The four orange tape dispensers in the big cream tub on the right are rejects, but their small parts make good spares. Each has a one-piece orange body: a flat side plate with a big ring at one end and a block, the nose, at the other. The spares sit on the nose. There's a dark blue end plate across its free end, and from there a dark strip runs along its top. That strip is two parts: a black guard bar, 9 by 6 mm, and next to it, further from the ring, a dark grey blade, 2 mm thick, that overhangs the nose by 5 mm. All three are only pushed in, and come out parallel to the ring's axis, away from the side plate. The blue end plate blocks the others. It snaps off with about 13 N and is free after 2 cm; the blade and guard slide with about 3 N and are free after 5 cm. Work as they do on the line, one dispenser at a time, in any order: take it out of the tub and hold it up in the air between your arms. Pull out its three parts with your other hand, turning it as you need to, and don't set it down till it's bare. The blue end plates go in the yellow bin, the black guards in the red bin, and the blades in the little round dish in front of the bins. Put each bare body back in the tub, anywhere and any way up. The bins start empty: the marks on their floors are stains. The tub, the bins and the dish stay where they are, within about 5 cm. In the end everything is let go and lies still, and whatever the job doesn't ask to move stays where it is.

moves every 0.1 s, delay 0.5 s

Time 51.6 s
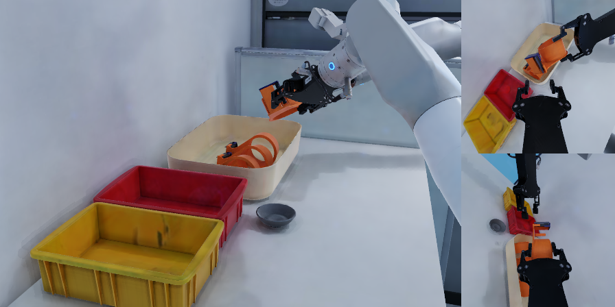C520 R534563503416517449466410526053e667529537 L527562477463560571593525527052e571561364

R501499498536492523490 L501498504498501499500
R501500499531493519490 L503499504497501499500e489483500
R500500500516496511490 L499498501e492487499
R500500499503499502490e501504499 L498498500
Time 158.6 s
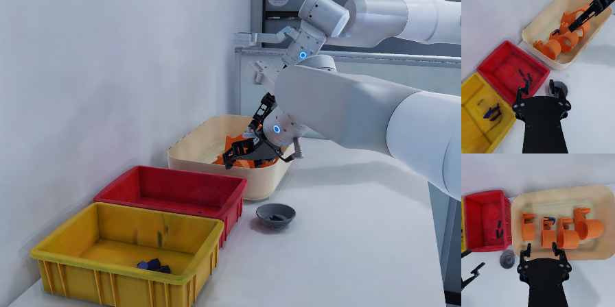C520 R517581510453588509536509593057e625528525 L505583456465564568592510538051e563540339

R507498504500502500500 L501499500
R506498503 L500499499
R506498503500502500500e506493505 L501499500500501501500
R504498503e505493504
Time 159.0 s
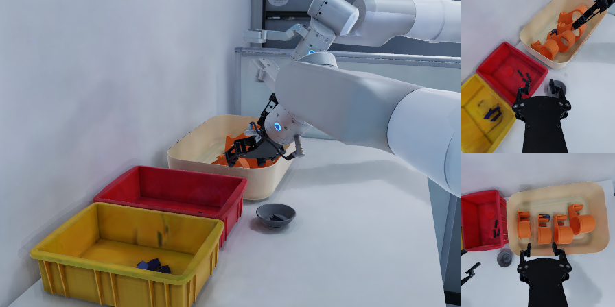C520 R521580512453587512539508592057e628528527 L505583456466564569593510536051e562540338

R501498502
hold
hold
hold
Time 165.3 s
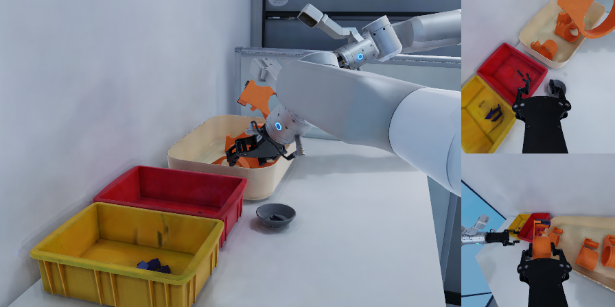C520 R529562504414533462476541588049e665528537 L506582456467564569593511535051e563539338

R507502497498497505490
R505503498513495510490
R502504500528493516490
R502502498537491521490
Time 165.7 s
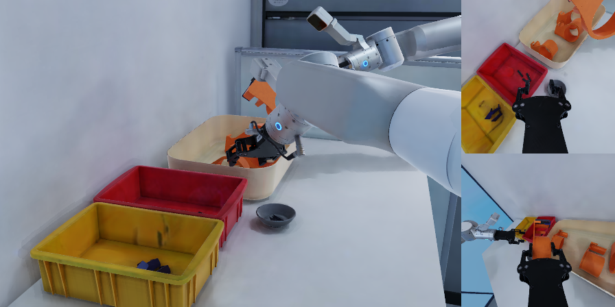C520 R531561503414524456468541585049e667528537 L506582456467564569593511535051e563539338

R501500499543490524490
R501501499544490524490 L504496505499501500500
R501500500544490525490 L508492510499502501500
R502501499545490525490e501504499 L515485519499503503500
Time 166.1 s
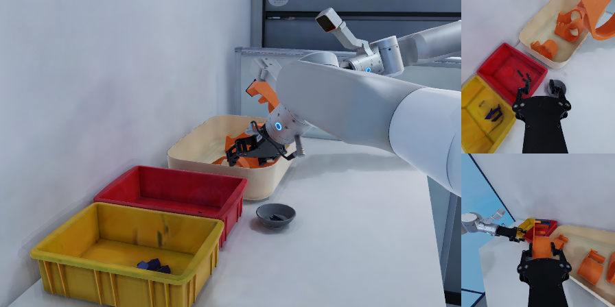C520 R533561503414518453456518588049e668529537 L506582456467564569593511535051e563539338

R501501500545490524490e501505499 L519482523499503503500
R501501498543490524490 L522479526499504503500
R501502498544490525490 L521478525499504503500
R501502498544490525490 L521478526499504503500
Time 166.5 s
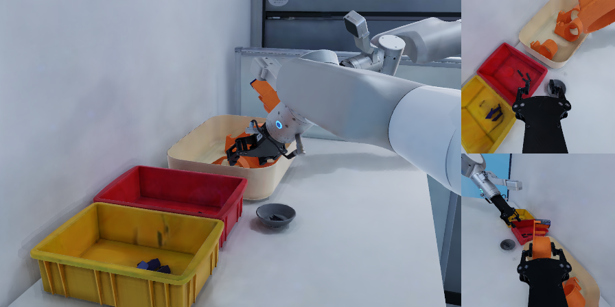C520 R533561503414518453450453573049e668528537 L507581456467564569593511534051e562539339

R501502498541491522490 L519480524499503503500
R500502500525494513490 L513486517
R501501499520495511490 L511489514500502501500
R500502501523495513490 L510490512499502501500
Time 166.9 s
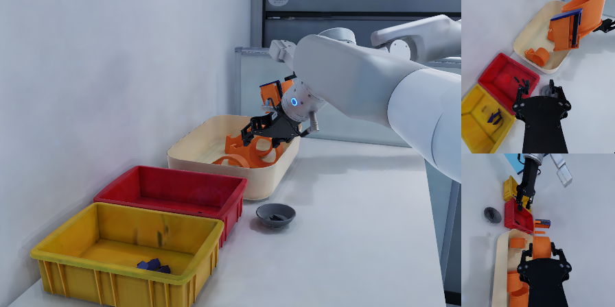C520 R533561503414518453472405515049e668529537 L514575464467565569594516530051e560538343

R501502499521496511490 L510490512
R500502500517497509490 L509491511500501501500
R501501500513497506490 L507493508e496489504
R500502501512498506490 L506494507500501501500e496487503
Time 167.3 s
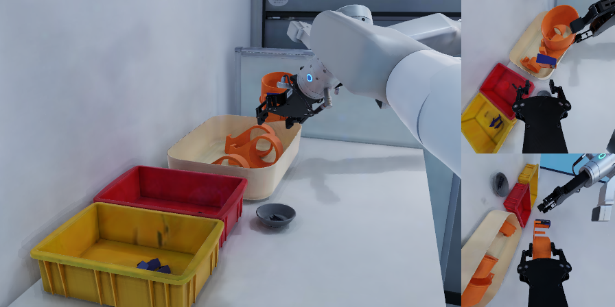C520 R533561503414518452503408460049e668529537 L520568472467564569594520526051e558537350

R500501501512498507490 L503494505
R501502500512498506490 L505496505500501501500
R501502500513498506490 L506497506
R500501500513497507490 L505496506499501500500e497490504
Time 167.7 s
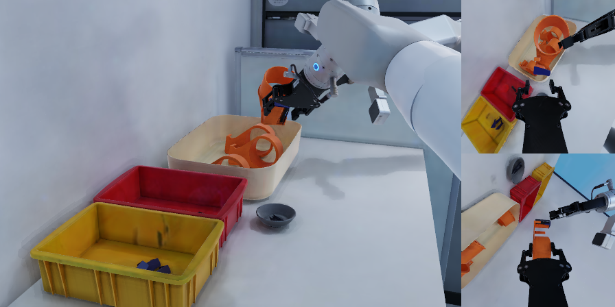C520 R533561502414518452518423439049e668528537 L524565477468565569595521525051e558536353

R500501500508498504490 L504497504e497488503
R500502501 L500497502
R500502500
R500503500
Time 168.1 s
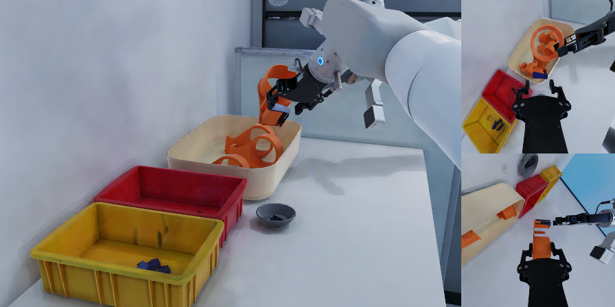C520 R533561502414518452526435428049e668528537 L525563478467564569594523524051e557533354

R500502500
R500502500
hold
hold
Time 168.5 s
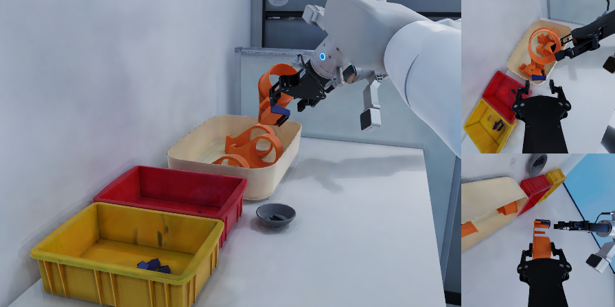C520 R533561502414518452531443423049e668528537 L526562479467565569594524523051e556530355

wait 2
L498504503500500501500
L496507507500499501500
L496510509
L496511510
L496511508
L496509507
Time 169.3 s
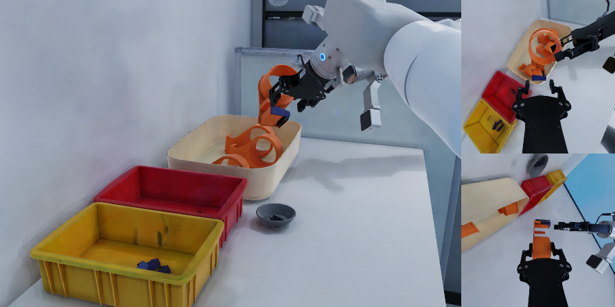C520 R533561502414519452530444423049e668528537 L525563480467564569594524523051e556530356

L498506504500499501460
L500503501500499501460
L500501500500500500460e499495499
L500501500500500500460e499494499
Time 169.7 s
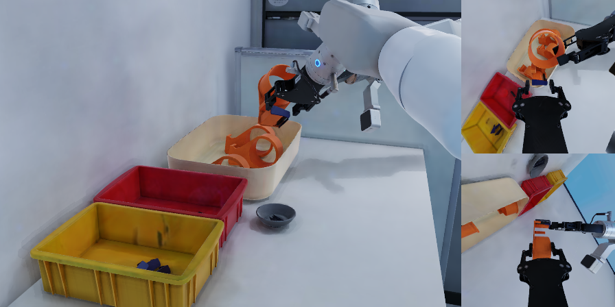C520 R533561502414519452530444423049e668528537 L524566483466564569594524524051e556531359

L500500499500500500460
L502497495
L504493492
L507488487
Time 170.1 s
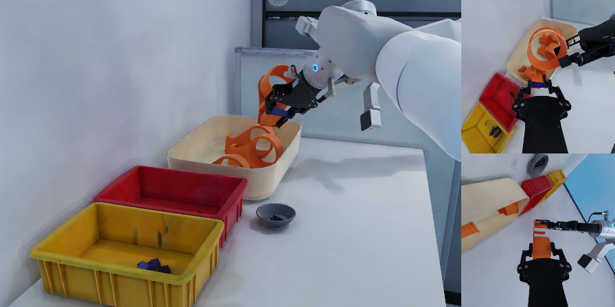C520 R533562502414519452530444423049e668528537 L523568485465564569594525525040e556532360

R499502505 L510483483
R498505510501503499490 L510483486
R498507515502504499490 L509486490
R498508515502504499460 L506491496e499489493
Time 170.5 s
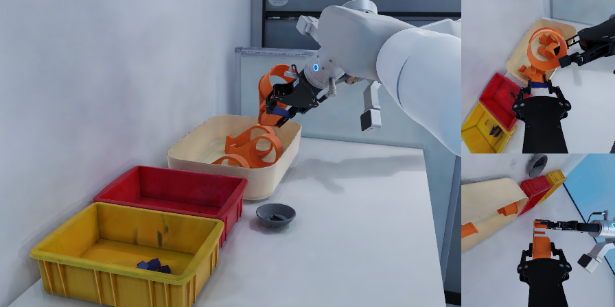C520 R534561501415518451532443424049e668528537 L523567483465564569594525525040e556530358

R501502501500500500460 L500497498e498490497
R501501499500500500460 L498499498
hold
hold
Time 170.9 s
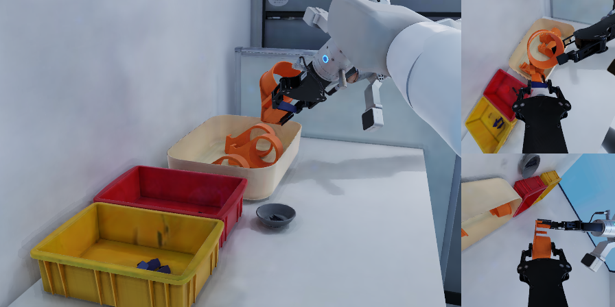C520 R534560500415517451532443424050e668528537 L526562478465564568594525525040e556530354

hold
hold
hold
hold
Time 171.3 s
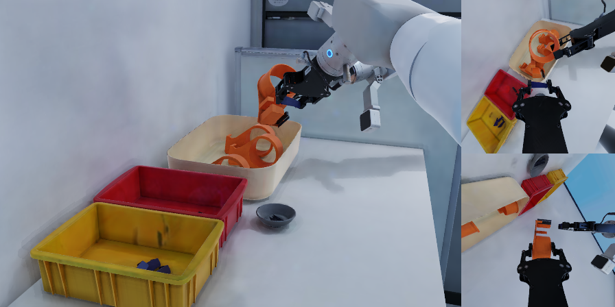C520 R533561503414518453530444423050e668528537 L527560477465564569594525525040e556527353

hold
L495503495500498500490
L490505490500496499490
L485510482501493498490
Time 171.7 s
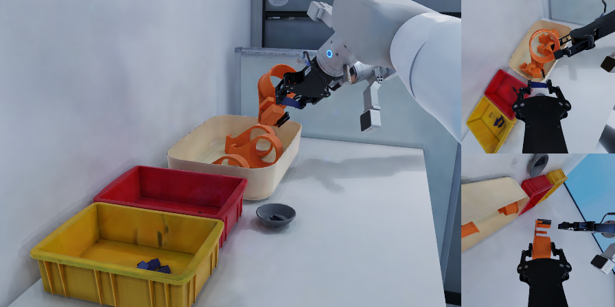C520 R533561503414518453530444423050e668528537 L527561477465564569594524525040e556527352

L480512477501491497490
L479515475501490497490
L478513475502490497490
L479514475501490497490e505504485
L478514474501490497490
L478514475501490497490
